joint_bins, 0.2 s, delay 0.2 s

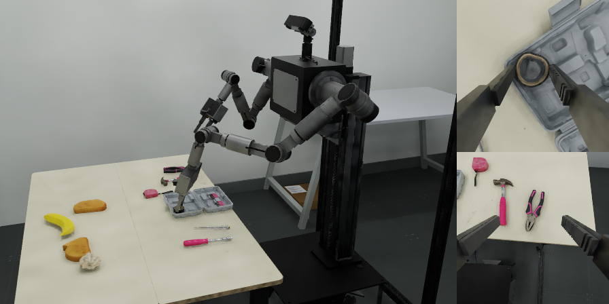R joints 107 -64 -70 -136 38 118 5, 340 -398 183, 61 4 -79, 6 -100 0, 75. L joints -130 -112 135 -53 -10 78 -16, 553 49 39, 26 -17 -95, -54 -84 1, 41. Camera 939 1679 872, -32 -88 -34, -94 34 0

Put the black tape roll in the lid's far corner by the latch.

128 128 128 128 128 128 128 210 128 128 128 126 128 130 128 155
